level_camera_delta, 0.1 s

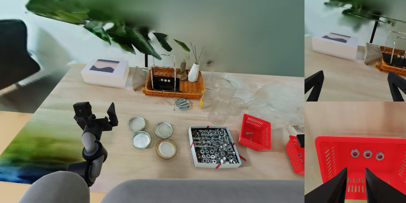R 607 537 233, 0 100 0, 25 0 97, 24. L -189 428 383, 0 0 100, 99 -15 0, 89. Base. Camera 614, 1 72 69, 100 -1 0

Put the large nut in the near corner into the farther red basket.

R509453502501501498541 L500500500500500500499
